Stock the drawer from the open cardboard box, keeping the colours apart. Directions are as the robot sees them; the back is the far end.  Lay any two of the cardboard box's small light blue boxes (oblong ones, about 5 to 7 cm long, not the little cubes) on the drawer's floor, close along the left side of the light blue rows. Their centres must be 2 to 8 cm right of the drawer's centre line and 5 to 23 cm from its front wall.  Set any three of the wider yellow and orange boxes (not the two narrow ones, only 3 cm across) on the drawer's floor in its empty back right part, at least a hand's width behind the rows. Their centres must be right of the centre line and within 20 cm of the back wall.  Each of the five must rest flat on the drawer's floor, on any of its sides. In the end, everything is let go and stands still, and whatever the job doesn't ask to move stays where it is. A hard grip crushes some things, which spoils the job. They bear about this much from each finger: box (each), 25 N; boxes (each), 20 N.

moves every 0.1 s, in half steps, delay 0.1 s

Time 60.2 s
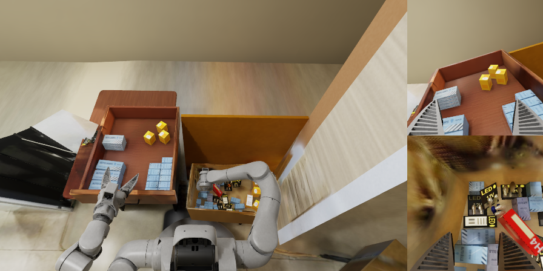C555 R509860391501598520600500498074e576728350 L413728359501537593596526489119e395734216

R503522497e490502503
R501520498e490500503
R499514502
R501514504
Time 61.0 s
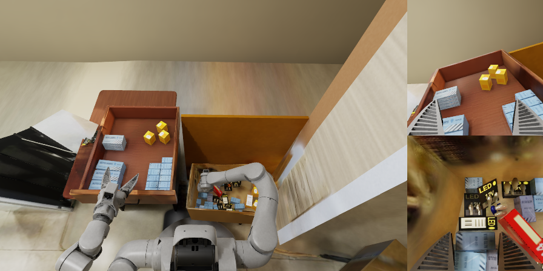C555 R510867391501598520600500498074e574731350 L413728359501537593596526489119e395734216

R501514498
R501512496
R501508496500498500495
R500506494500498500495
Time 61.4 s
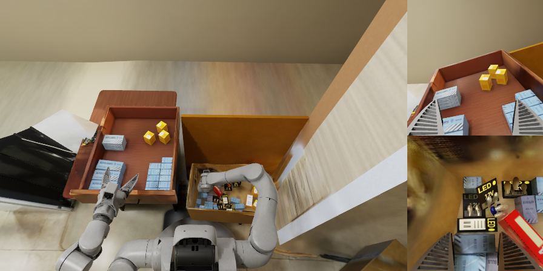C555 R511869392501598520600500498073e573732349 L413728359501537593596526489119e395734216

R498504494500500500495
R499504496500500500495
R501502496500500500495
R501502496
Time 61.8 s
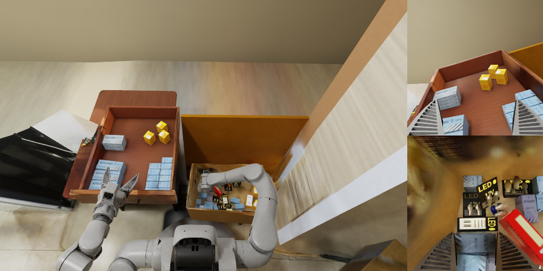C555 R511869391500598520600500498064e573732349 L413728359501537593596526489119e395734216

hold
hold
hold
R500500500500500500495
R500500500500500500495
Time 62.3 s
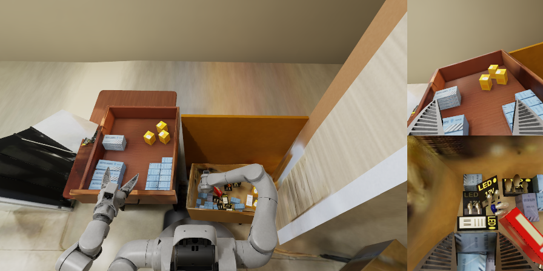C555 R511870391500598520600500498062e573732349 L413728359501537593596526489119e395734216

R500500500500500500495
hold
hold
R500500500500500500508
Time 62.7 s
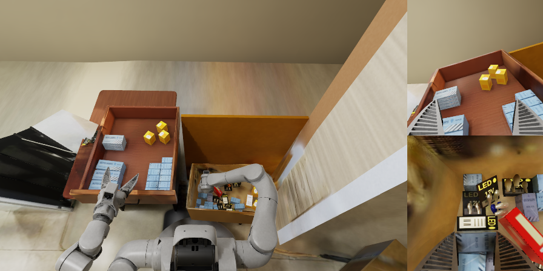C555 R511870391500598520600500498060e573732349 L413728359501537593596526489119e395734216

hold
hold
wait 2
R500496500
R500490500
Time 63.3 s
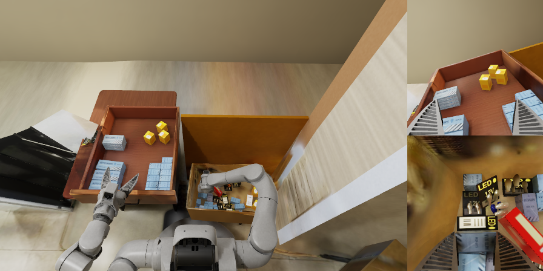C555 R511870391500598520600500498060e574732349 L413728359501537593596526489119e395734216

R499484502
R498480507
R498478507
R498474507
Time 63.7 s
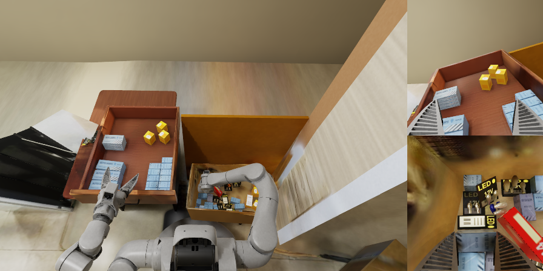C555 R511867391501598520600500499060e574730349 L413728359501537593596526489119e395734216

R498470509
R499468511
R499462511
R500456513
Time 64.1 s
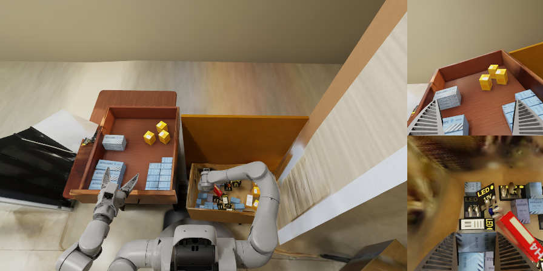C555 R511861392501598521600500498060e576726350 L413728359501537593596526489119e395734216

R498430515501494502500
R496406516499488502500
R495378518499480504500
R494362521500476506500
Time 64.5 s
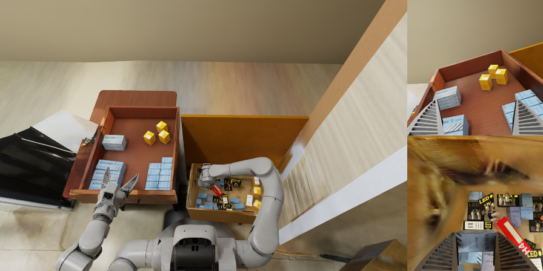C555 R511848394498598520600501505060e579718351 L413728359501537593596526489119e395734216

R487352519500472508500
R484352515503470510500e540428482
R479352513503468510500e537438478
R484358509502466508500
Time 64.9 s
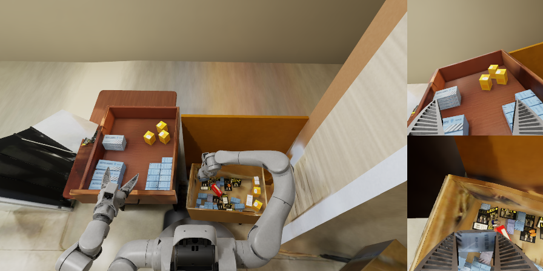C555 R507816397488597519596507528060e587700348 L413728359501537593596526489119e395734216

R477358507504464507500
R476356509505466509500
R473358506505466509500e505466490
R472360504507466508500e499478496
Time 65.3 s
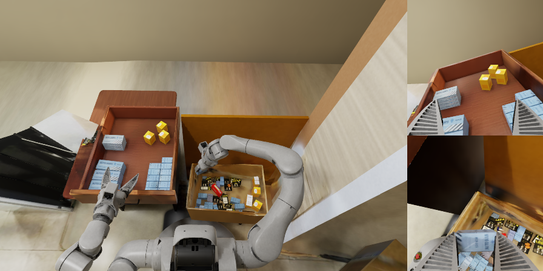C555 R501787398477596517585511551060e588689346 L413728359501537593596526489119e395734216

R472372496504466507500
R467370493504466505500
R456368492506466505500
R449372490508466506500e452472514
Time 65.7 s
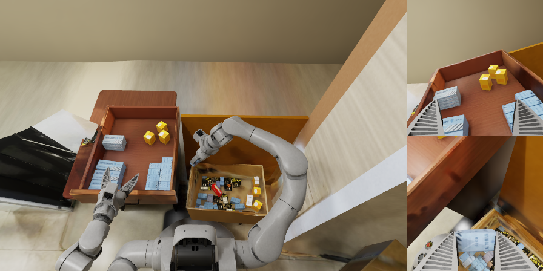C555 R493760397468594515570513571060e583683346 L413728359501537593596526489119e395734216

R431386487508464506500e434480522
R417406481506464505500
R392438476505464503500
R373448480507462502500
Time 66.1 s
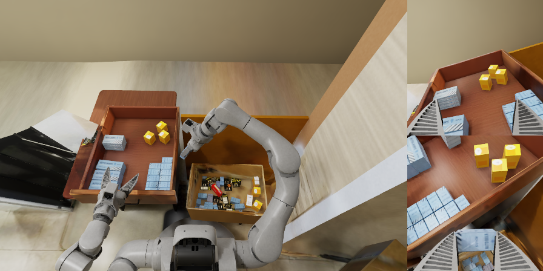C555 R476740396461591512549510586060e569677349 L413728359501537593596526489119e395734216

R363482475507462502500e390484508
R357506470505462503500
R357530470505464503500
R363552468502466501500
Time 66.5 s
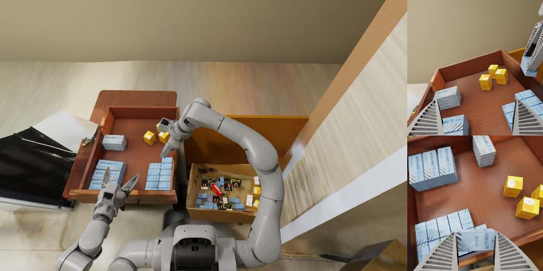C555 R449739393457590507526505597060e549676350 L413728359501537593596526489119e395734216

R378574464502468499500
R385582457501468498500
R410586450502474493500
R429584444503480491500
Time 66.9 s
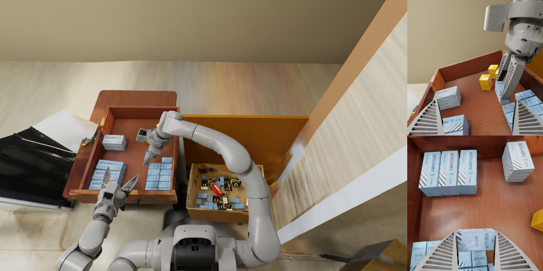C555 R430753388458591501507503600060e533682349 L413728359501537593596526489119e395734216

R462576449503488489500
R483566457503494489500
R498556471500498492500
R501550481
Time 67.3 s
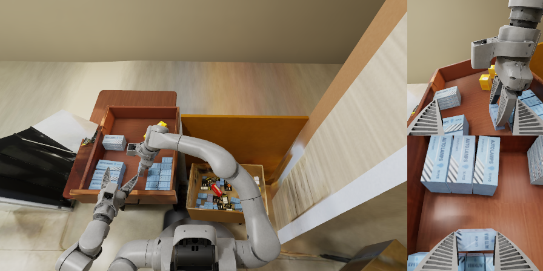C555 R422767380464593501499499600060e523688348 L413728359501537593596526489119e395734216

R503540491
R502532493
R503526495
R501520498
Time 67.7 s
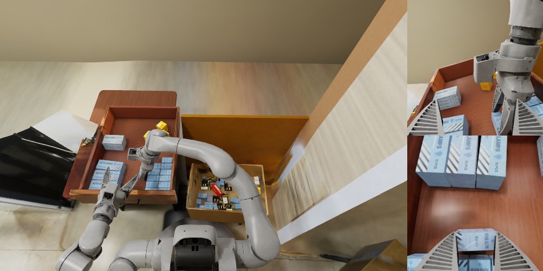C555 R422774380465594500500500600060e523691348 L413728359501537593596526489119e395734216

R501512496
R501506496
R501504496
R501502496
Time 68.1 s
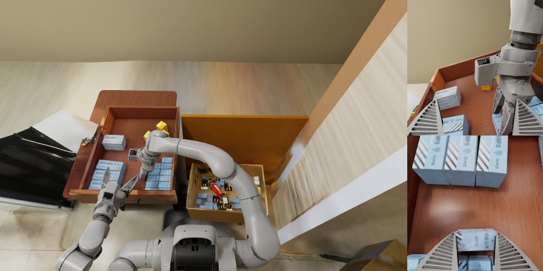C555 R422775380465594500500500600060e523692348 L413728359501537593596526489119e395734216

R501502496
R501502496
hold
hold
hold
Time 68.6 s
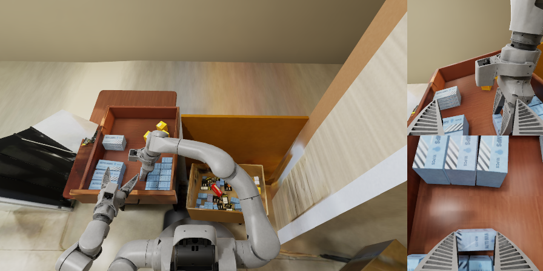C555 R422775379465594500500500600060e523692348 L413728359501537593596526489119e395734216

hold
R499500498500500500515
R500500500500500500515
R500500500502500499509
hold
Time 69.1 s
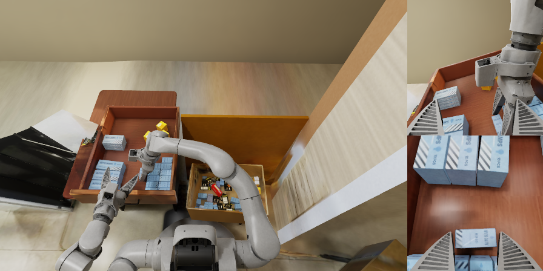C555 R422776379465594500500500600073e523692348 L413728359501537593596526489119e395734216

hold
hold
hold
hold
hold
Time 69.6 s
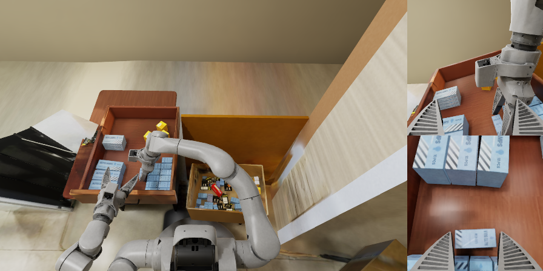C555 R422776379465594500500500600073e523692348 L413728359501537593596526489119e395734216

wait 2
R500486500
R500472500
R502458499
R506450500
